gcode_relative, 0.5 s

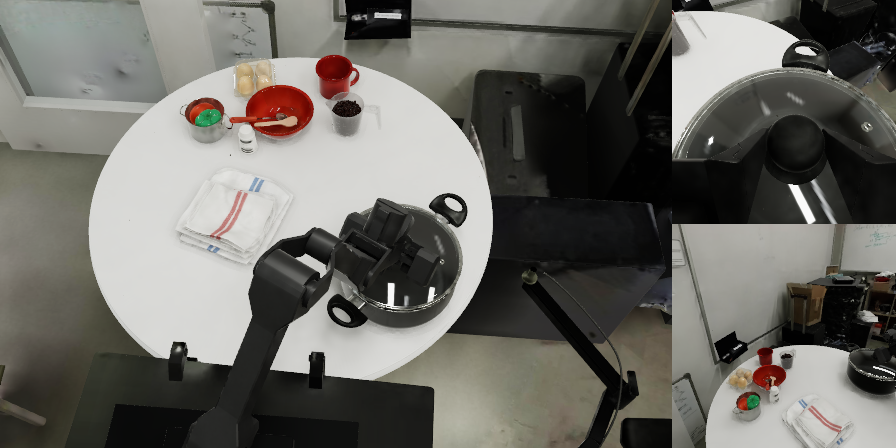R 472 -240 160, 65 -33 -69, -44 -90 1, 41. Camera -208 -197 1266, 54 6 -84, 12 -99 0

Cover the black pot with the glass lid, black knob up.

G91 G1 X3.9 Y-2.7 Z-3.8 A-0.3 B-0.7 C0.1 S0.0
